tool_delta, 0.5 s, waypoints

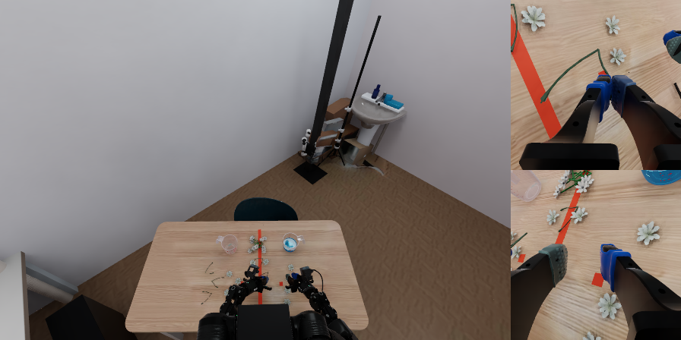R 157 1139 370, -52 50 69, 84 46 29, 30. L 34 1140 356, 66 58 48, 75 -52 -41, 3. Camera 1249, -1 72 69, 100 2 0

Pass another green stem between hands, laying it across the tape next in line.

R512546548479479472516 L481454538520508537497
